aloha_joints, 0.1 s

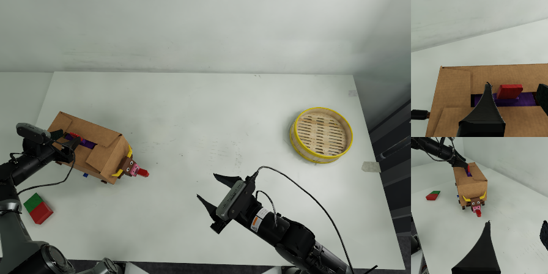R joints 52 60 -55 5 21 -5, 210 -21 334, 56 75 -36, 80 -60 0, 60. L joints 43 86 -67 -63 60 91, 380 415 248, 80 -29 -53, -36 -93 -3, 57. Camera 62 -21 943, 42 2 -91, 2 -100 -2
[0.754, 1.500, -1.176, -1.103, 1.040, 1.596, 0.57, 0.906, 1.053, -0.968, 0.089, 0.372, -0.089, 0.60]

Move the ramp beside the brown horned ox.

[0.795, 1.455, -1.229, -1.028, 1.109, 1.491, 0.60, 0.906, 1.053, -0.968, 0.089, 0.372, -0.089, 0.60]
